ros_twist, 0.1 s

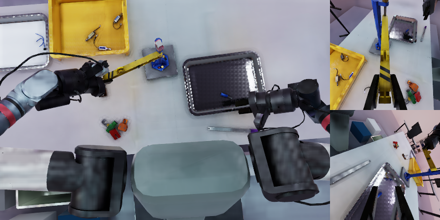R 166 -251 130, -2 86 -51, 58 43 69, 33. L 306 240 216, 25 -66 -71, -94 -35 0, 20. Camera 64 52 1138, 11 -1 -99, -8 -100 0

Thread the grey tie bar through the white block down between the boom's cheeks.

right_twist: {linear: {x: -0.150, y: -0.175, z: -0.121}, angular: {x: -0.24, y: 1.13, z: -1.06}}
right_gripper: {position: 0.032}
left_twist: {linear: {x: 0.000, y: 0.000, z: 0.000}, angular: {x: 0.00, y: 0.00, z: 0.00}}
left_gripper: {position: 0.000}
